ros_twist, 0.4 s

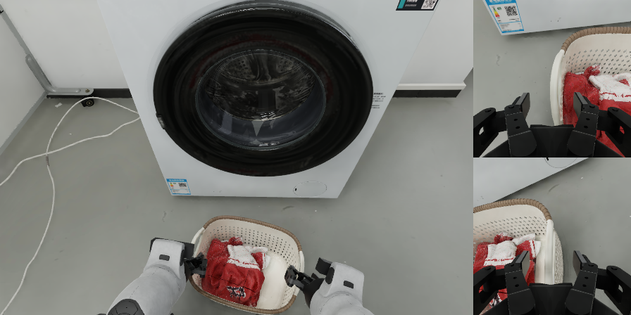R 885 -130 170, 60 15 -78, -20 -92 -33, 55. L 928 169 168, 61 -10 -78, -15 -99 1, 55. Camera 659 21 934, 62 3 -79, 3 -100 -2

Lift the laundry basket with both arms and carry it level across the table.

right_twist: {linear: {x: 0.000, y: 0.000, z: 0.001}, angular: {x: 0.00, y: 0.00, z: 0.00}}
right_gripper: {position: 0.055}
left_twist: {linear: {x: 0.000, y: 0.000, z: 0.003}, angular: {x: 0.00, y: 0.00, z: 0.00}}
left_gripper: {position: 0.055}
